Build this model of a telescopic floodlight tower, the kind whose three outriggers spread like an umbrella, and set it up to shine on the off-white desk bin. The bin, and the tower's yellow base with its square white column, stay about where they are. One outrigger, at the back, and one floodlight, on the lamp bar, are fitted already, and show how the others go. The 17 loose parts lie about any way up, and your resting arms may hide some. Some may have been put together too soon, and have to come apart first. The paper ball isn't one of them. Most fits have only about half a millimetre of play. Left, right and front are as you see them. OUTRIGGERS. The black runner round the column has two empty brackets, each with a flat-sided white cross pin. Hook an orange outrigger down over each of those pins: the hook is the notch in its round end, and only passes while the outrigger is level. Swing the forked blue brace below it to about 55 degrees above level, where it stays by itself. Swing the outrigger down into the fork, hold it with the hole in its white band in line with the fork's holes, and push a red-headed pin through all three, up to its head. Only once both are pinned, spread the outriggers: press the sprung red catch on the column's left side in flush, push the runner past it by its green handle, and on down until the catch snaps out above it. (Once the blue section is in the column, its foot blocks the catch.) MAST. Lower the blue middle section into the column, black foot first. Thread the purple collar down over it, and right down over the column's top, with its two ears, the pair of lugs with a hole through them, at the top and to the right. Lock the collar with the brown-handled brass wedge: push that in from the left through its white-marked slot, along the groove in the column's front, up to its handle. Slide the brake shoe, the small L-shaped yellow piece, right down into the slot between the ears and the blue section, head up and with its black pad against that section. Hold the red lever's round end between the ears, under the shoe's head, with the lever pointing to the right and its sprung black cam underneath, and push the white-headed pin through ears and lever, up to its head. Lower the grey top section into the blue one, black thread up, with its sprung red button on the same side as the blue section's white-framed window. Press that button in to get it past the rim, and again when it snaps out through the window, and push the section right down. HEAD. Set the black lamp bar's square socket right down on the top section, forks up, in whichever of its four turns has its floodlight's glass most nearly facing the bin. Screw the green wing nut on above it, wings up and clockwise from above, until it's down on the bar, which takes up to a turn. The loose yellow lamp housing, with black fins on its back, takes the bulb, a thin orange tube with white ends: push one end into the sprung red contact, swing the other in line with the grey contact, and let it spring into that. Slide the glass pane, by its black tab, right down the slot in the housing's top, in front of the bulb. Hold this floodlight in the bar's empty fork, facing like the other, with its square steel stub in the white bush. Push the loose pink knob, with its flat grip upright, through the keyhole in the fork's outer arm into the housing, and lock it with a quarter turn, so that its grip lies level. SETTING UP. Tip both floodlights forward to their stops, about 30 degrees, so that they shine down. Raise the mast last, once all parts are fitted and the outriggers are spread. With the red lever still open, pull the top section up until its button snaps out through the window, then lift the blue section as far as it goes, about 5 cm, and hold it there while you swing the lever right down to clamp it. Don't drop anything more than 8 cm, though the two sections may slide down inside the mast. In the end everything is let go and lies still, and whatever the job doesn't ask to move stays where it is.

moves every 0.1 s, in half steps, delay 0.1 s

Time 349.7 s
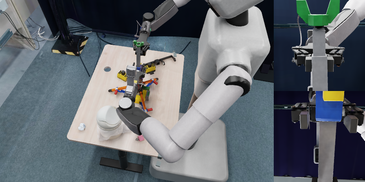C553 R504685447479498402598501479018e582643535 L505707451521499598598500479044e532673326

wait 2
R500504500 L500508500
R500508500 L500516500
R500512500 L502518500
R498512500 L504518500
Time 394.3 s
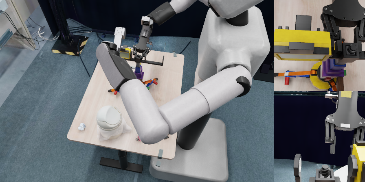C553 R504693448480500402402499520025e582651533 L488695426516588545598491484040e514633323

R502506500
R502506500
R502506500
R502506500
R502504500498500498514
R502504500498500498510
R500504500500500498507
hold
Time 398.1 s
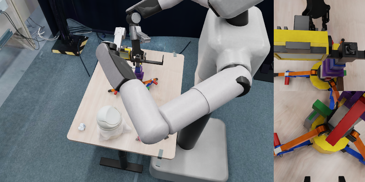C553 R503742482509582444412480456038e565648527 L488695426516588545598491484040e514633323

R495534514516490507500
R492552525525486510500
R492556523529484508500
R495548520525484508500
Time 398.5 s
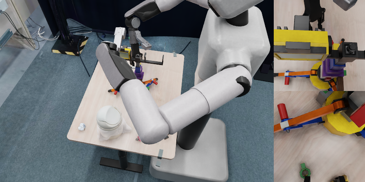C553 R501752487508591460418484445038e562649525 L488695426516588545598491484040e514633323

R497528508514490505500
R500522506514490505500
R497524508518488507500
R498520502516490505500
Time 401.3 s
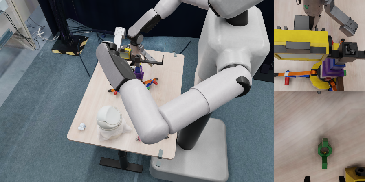C553 R500764493499600501434500425038e558651522 L488695426516588545598491484040e514633323

R522540480
R521538484498498498500
R517532491
R510528497
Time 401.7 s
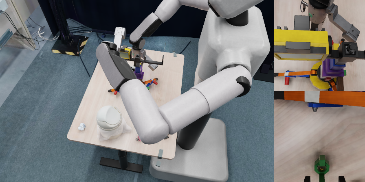C553 R503770490499600500435499424038e558653521 L488695426516588545598491484040e514633323

R506524498
R504520500
R504514502
R504514502
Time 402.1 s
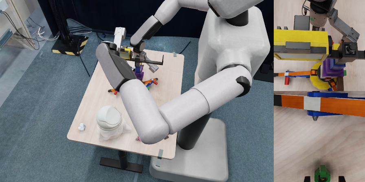C553 R504774489500600500435499424038e557655519 L488695426516588545598491484040e514633323

R502516504
R502520504
R502516502
R504510500500500498473
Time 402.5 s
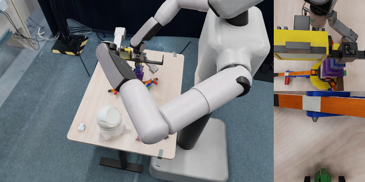C553 R504777489499600500434499425038e557656518 L488695426516588545598491484040e514633323

R504504502500500500473
R502502502502500500482
R502502502502500500489
R502504502500500500489
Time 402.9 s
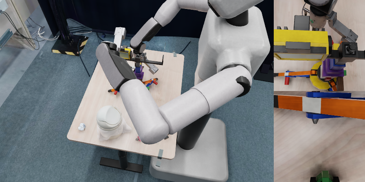C553 R504777489500600500434500425022e557657518 L488695426516588545598491484040e514633323

R502504500500500500489
R502504502
R502502502
R502502502
R502502502
R502502502
R502502502
R502502502
R502502502
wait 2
L502502498504500504500
L504504498507500509500
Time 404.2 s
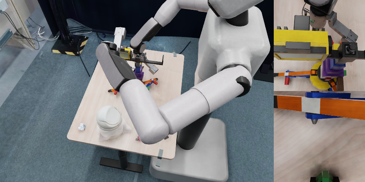C553 R504777489499600500434499425022e557657518 L487695426514588546598493484040e516634321

L516510497515500515500
L526512496522498522500
L545516489524498524500
L555520488524498524500
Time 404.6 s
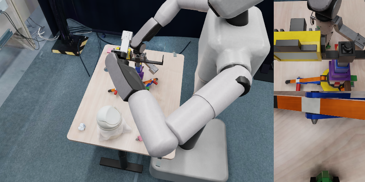C553 R504777489499600500434499425022e557657518 L490697425499581558598511486040e524638312

L565526487526498524500
L571528483526498524500
L571530483523498520500
L563528485517500515500
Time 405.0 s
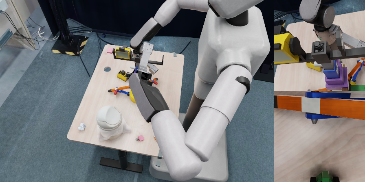C553 R504777489499600500434499425022e557657518 L501700423483567572594533492040e537641300

L549524488513500511500
L539518491513498511500
L533516492513498511500
L531516492512500507500
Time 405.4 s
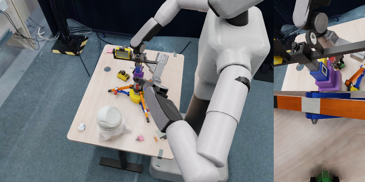C553 R504777489499600500434499425022e557657518 L508703421475556579590544497040e545641295

L525514494508500505500
L520510495506498504500
L518506497511498509500
L520508497515500513500
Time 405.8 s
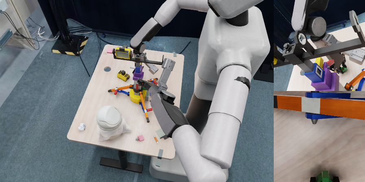C553 R504777489499600500434499425022e557657518 L511703421471548583586551501040e548642294

L519514493515498515500
L513514493507498509500
L510512495
L504502498
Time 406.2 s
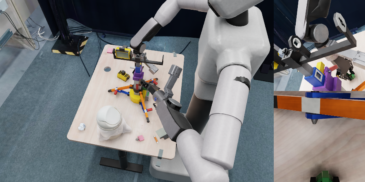C553 R504777489499600500434499425022e557656518 L513705420467541585582556505040e550643293

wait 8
R504482500
R504464498
R497448508500488500490
R493442520498478502490
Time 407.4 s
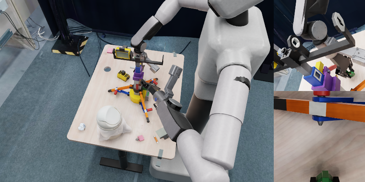C553 R506772490501600500437501422022e558653521 L514705420467541585583556505040e550642293

R492444529500472502490
R494448530500468502490
R493444516498464502490
R493438510500464500490
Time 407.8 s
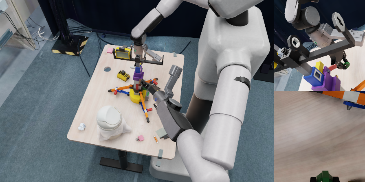C553 R506763495500600501454501411022e560648524 L514705420467541585583556505040e550642293

R492430497500466502490
R493426491498466502490e519476517
R493420485498464502490e519478515
R490416477498464504490
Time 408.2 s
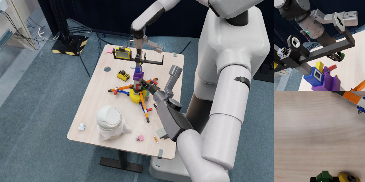C553 R506750495501600501479501402022e563641528 L514705420467541585583556505040e550642293

R488410469498464502490
R489408465500464502490
R487404459500464504490
R489404453498464504490
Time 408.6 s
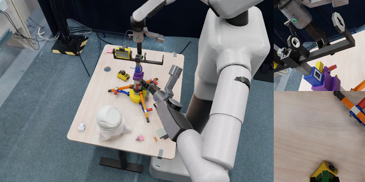C553 R506731488502600501509501400022e563634529 L514705420467541585583556505040e550642293

R488404451498464504490
R488404449498464504490
R488404445500462504490
R490406443500462504490
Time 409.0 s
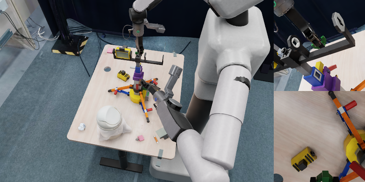C553 R505713479501600501534500406022e560623526 L514705420467541585583556505040e550642293

R490410443500462504490
R489410453504462504490
R489410457506462504490e487352425
R491416457504462504490e496376423
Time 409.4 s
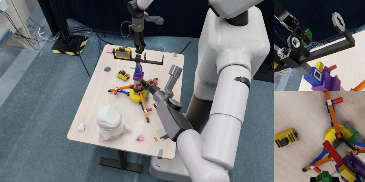C553 R505697467501600499558498418022e556602517 L514705420467541585583556505040e550642293

R491424455504462504490
R493432455504464502490
R497444454502464500490e501452454
R495450456502464502490
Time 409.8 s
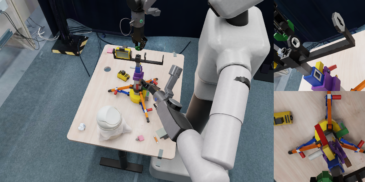C553 R505686459501600500575500434022e555587507 L514705420467541585583556505040e550642293

R497460460500464502490
R497468460498464502490
R499480466498464502490e507460456
R498490472500464502490e507462454
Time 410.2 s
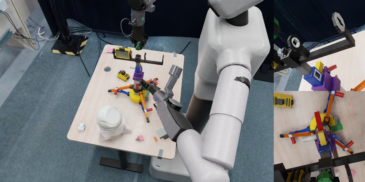C553 R504679450500600499591499459022e555582501 L514705420467541585583556505040e550642293

R497502492504468502490
R501512492502472500490
R504510494500484498490
R506510496500494498490
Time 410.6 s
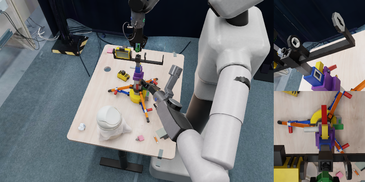C553 R503680449499600501597501476022e555579496 L514705420467541585583556505040e550642293

R502512498
R502514496500496500490
R504516496e489516511
R504514498e489518513
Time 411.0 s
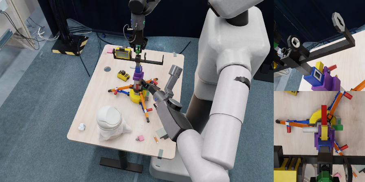C553 R503683449499600502598501479022e554580496 L514705420467541585583556505040e550642293

R504506494
R502500494
R502498496
R502498496
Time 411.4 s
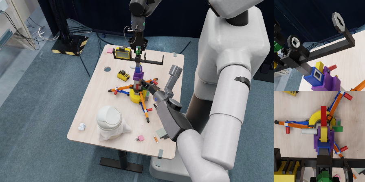C553 R504684449500600501598501479022e553582498 L514705420467541585583556505040e550642293

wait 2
R500504498498500500490
R500510498496500500490
R502510498
R502506498
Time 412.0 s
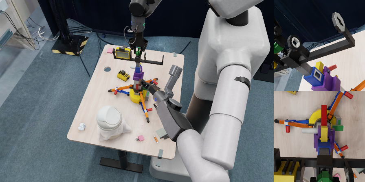C553 R504685448499600500598500479022e553582498 L514705420467541585583556505040e550642293

R502506498
R500508498
R502508498
R502506498
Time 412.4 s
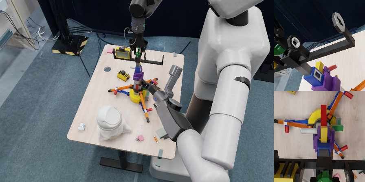C553 R504687448499600500598500479022e552583499 L514705420467541585583556505040e550642293

R502506498
R500508498
R502508498e493512508
R500500500
